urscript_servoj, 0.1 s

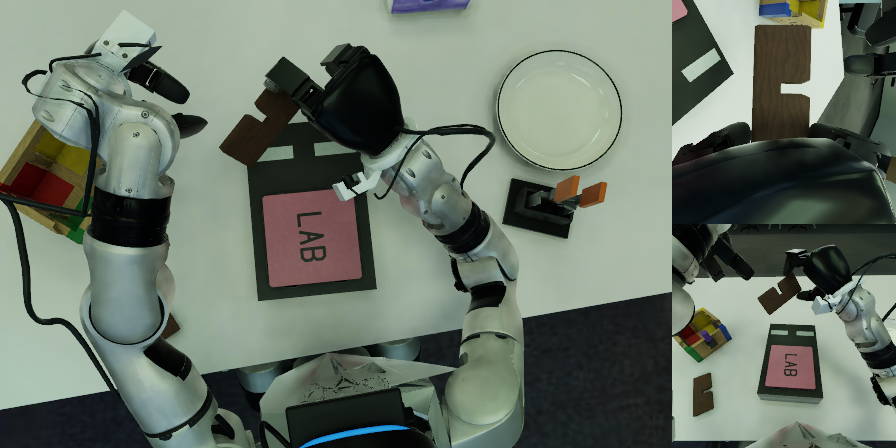R joints -47 -27 20 -9 -42 5 10, 370 5 229, 42 67 -62, 30 54 79, 50, tips -31 55 130, -31 111 124, -56 44 53. L joints -112 35 -78 56 2 67 -82, 360 108 258, -12 -73 -67, 82 31 -49, 45, tips 26 57 123, 31 114 125, 53 41 49. Camera 154 -9 780, 12 -2 -99, -16 -99 0
servoj([-0.8290, -0.4629, 0.3551, -0.1620, -0.7332, 0.0914, 0.1700]) # right
rq_move(122) # right
set_thumb([-0.031, 0.055, 0.130]) # right
set_index([-0.031, 0.111, 0.124]) # right
set_middle([-0.056, 0.044, 0.053]) # right
servoj([-1.9547, 0.6172, -1.3699, 0.9739, 0.0418, 1.1769, -1.4309]) # left
rq_move(135) # left
set_thumb([0.026, 0.057, 0.123]) # left
set_index([0.031, 0.114, 0.125]) # left
set_middle([0.053, 0.041, 0.049]) # left

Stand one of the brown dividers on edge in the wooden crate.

servoj([-0.9242, -0.4339, 0.3918, -0.1133, -0.7923, 0.1130, 0.1681]) # right
rq_move(156) # right
set_index([-0.031, 0.112, 0.124]) # right
servoj([-1.9624, 0.6248, -1.3650, 0.9815, 0.0483, 1.1926, -1.4304]) # left
rq_move(146) # left
set_thumb([0.026, 0.056, 0.123]) # left
set_index([0.031, 0.115, 0.125]) # left
